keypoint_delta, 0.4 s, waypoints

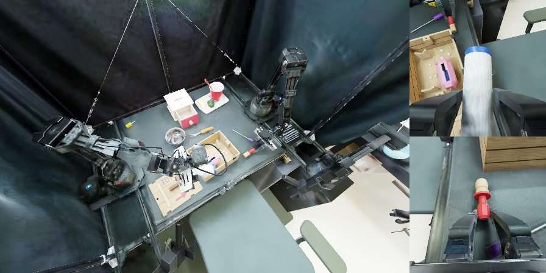R 280 814 406, -64 66 -39, -53 0 85, 20. L -26 577 194, 56 82 15, 26 -1 -96, 39. Camera 837, 0 85 52, 100 0 0

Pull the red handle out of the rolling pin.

R503501500491499514511499480 L500500500490500538510500462
